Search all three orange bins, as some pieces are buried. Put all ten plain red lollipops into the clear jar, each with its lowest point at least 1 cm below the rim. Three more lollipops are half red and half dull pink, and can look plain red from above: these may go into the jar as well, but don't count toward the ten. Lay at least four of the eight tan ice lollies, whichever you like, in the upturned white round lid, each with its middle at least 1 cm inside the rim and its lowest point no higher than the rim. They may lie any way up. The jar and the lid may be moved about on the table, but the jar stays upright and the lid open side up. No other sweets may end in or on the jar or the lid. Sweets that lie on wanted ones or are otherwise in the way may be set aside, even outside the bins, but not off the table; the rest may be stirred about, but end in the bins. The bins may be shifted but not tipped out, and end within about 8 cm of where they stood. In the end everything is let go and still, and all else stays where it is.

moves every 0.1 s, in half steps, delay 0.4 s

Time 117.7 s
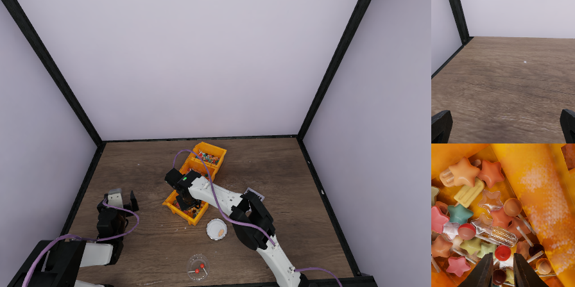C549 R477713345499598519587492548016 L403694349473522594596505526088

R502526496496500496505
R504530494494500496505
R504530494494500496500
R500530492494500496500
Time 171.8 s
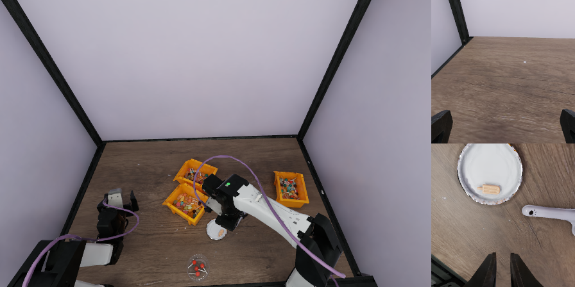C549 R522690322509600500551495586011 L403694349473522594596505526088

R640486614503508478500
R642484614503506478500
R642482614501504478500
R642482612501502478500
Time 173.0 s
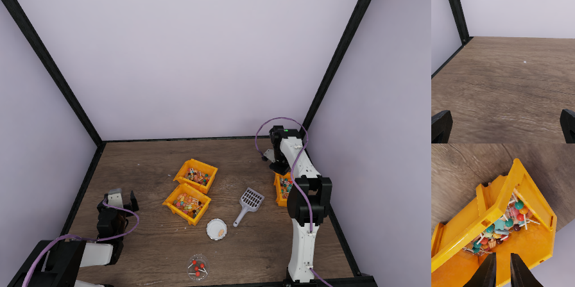C549 R583693376533594501566476571011 L403694349473522594596505526088

R543558490496498496500
R544552500
R538530510508500496500
R531512516510498495500
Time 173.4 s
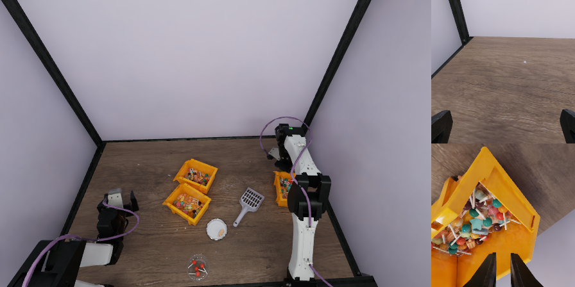C549 R587697376535594497564478574011 L403694349473522594596505526088

R523496513508498494500
R520490507506498496500
R518484503
R516484499
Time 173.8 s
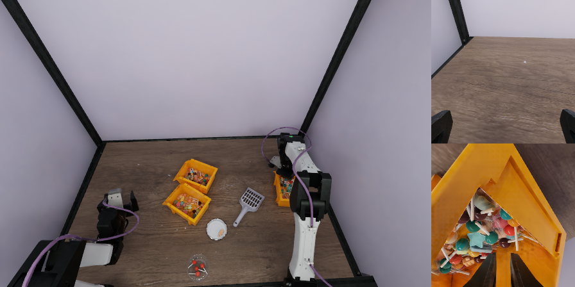C549 R591707375535593495564480574011 L403694349473522594596505526088

R516484497
R516484497
R516484497
R516484495
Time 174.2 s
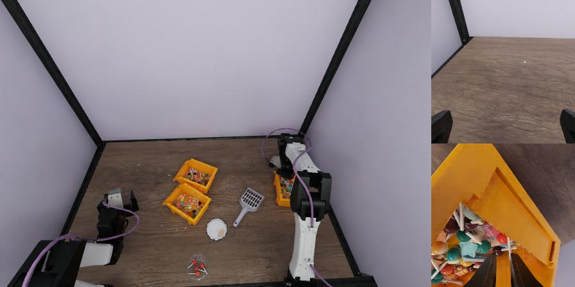C549 R592708377536593497563478574011 L403694349473522594596505526088

R516484495
R516484495
R516482495
R516484495
R514484495
R512484497
R510484497
R510482499
R510482499
R510482499
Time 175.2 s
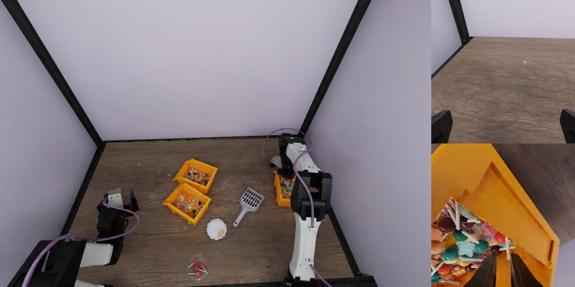C549 R593708376536593497563478574011 L403694349473522594596505526088

R510482499
R510482499
R510482499
R510482499
R510482499
R506484498
R504484498
R500484500
R498486500
R498486500
R498488500
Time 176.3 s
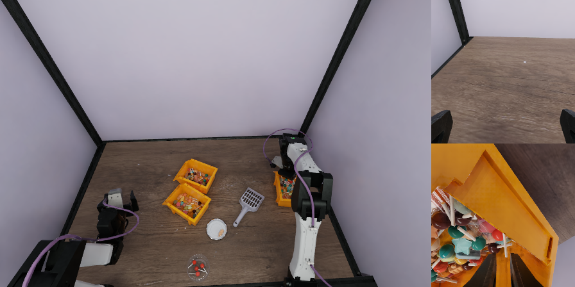C549 R594707376537593497563478574011 L403694349473522594596505526088

R498488500
R506490498506500498500
R514492495508500498500
R518492495510500497500
R522492499512498497500
R518494507514498497500
R510502509512498499500
R503506512510498499500
R499506512508498498500
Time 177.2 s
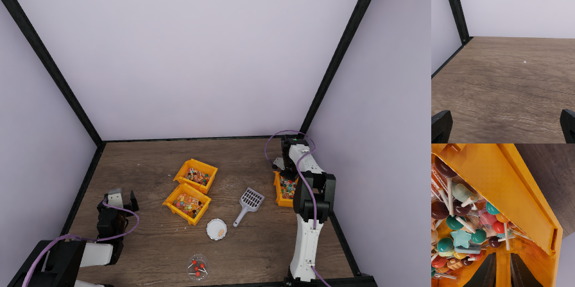C549 R596707374537593498563476574011 L403694349473522594596505526088

R497504510
R498500508
R498498508
R498496506
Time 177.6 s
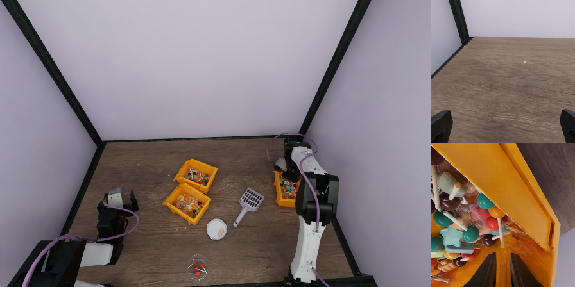C549 R598708374538592501562473573011 L403694349473522594596505526088

R498496506
R498496506
R498496506
R498496506
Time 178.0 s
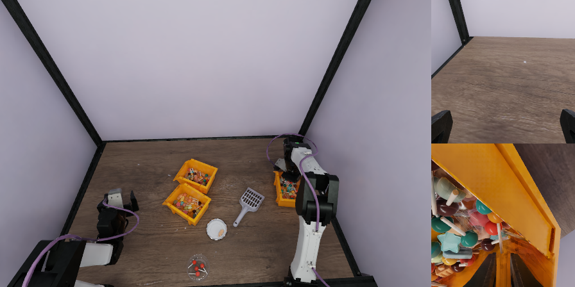C549 R598709374538592502562473573011 L403694349473522594596505526088

R498496506
R498496506
R498496506
R498496506
R498496504
R498496502
R498496502
R496496502
R496498502
R496498500
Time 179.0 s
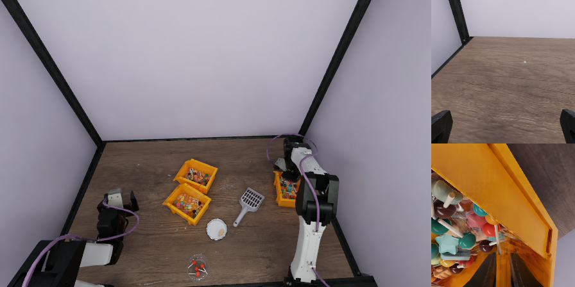C549 R598709375538592503562472573011 L403694349473522594596505526088

R496498500
R496498500
R496498500
R496498500
R496498500
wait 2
R500508500
R500516500
R500524500
R500528502498500502500
